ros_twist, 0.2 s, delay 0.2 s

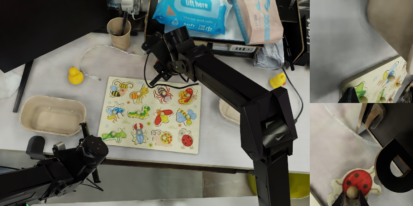R 483 -28 41, 43 31 -85, 73 -67 13, 11. L 235 147 19, 63 -13 -76, 77 17 61, 0. Camera -3 -2 850, 40 -1 -91, 3 -100 2

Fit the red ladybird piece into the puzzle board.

right_twist: {linear: {x: 0.003, y: 0.001, z: 0.004}, angular: {x: 0.00, y: 0.00, z: 0.00}}
right_gripper: {position: 0.000}
left_twist: {linear: {x: 0.000, y: 0.000, z: 0.000}, angular: {x: 0.00, y: 0.00, z: 0.00}}
left_gripper: {position: 0.000}
